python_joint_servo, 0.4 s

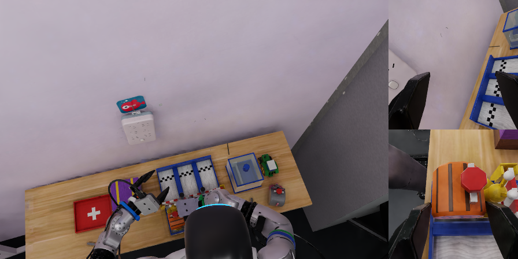R joints -40 -22 61 11 9 20 44, 189 76 65, -16 70 -70, 98 22 -1, 56. L joints 3 51 -15 -8 -7 -25 -15, 271 135 209, 75 -65 -14, -59 -54 -60, 67. Camera -32 31 1159, 44 -1 -90, -5 -100 -1
right.servo_j([-0.696, -0.382, 1.066, 0.201, 0.149, 0.347, 0.771])
right.gripper.move(0.056)
left.servo_j([0.058, 0.893, -0.262, -0.135, -0.126, -0.436, -0.258])
left.gripper.move(0.067)

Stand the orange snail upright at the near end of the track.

right.servo_j([-0.694, -0.382, 1.065, 0.200, 0.140, 0.360, 0.760])
right.gripper.move(0.014)
